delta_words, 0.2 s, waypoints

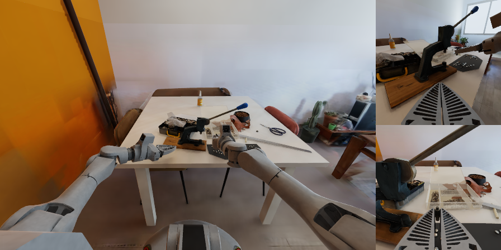R 173 486 764, -4 37 93, 100 -1 4, 12. L -76 516 691, 75 30 59, 62 -1 -78, 0. Base. Camera 573, 0 47 88, 100 -1 0

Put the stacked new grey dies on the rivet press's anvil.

R left 60 near 40 tipnear 1 ccw 1 tipleft 1 close 12 L right 1 near 1 tipaway 0 B500500501
